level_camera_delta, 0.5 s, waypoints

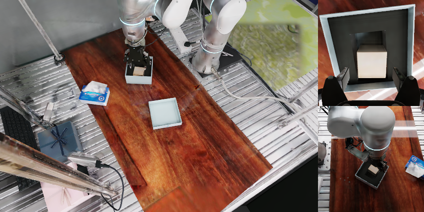R -94 800 648, 0 100 0, 99 0 -14, 71. Camera 893, 2 89 46, 100 -3 0

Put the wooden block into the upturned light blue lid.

R501527501500500500501
